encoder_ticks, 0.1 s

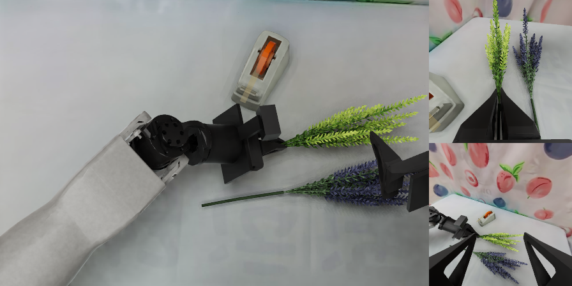R joints 35 -17 -9 140 -14 -38 13, 404 -235 239, 87 28 -40, 31 -95 0, 89. L joints 17 28 -52 -94 10 19 39, 454 -95 35, 10 -83 -54, -99 -11 -1, 6. Camera 156 20 1001, 30 -2 -95, -6 -100 0
2446,1855,1942,3637,1890,1615,2197,89,2239,2372,1459,983,2157,2262,2497,6

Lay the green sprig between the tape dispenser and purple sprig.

2446,1855,1942,3637,1890,1615,2197,89,2239,2369,1456,991,2154,2260,2495,0
